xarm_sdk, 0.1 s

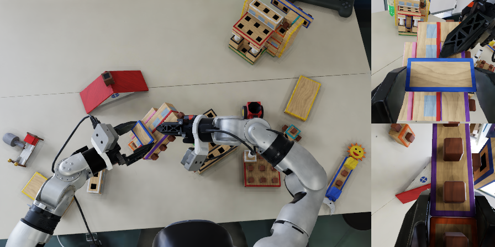R 315 42 171, 23 83 -50, -13 54 83, 31. L 300 94 188, 48 -86 -20, -84 -51 18, 63. Camera 69 12 950, 31 -2 -95, -8 -100 0
right.set_servo_cartesian([314.7, 41.9, 170.9, 121.1, 13.7, 172.4])
right.set_gripper_position(319)
left.set_servo_cartesian([299.7, 93.7, 188.3, 137.4, -74.2, -17.3])
left.set_gripper_position(640)

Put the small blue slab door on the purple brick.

right.set_servo_cartesian([314.9, 41.8, 170.8, 121.2, 13.7, 172.3])
right.set_gripper_position(179)
left.set_servo_cartesian([300.6, 92.7, 187.6, 138.0, -74.6, -18.1])
left.set_gripper_position(502)
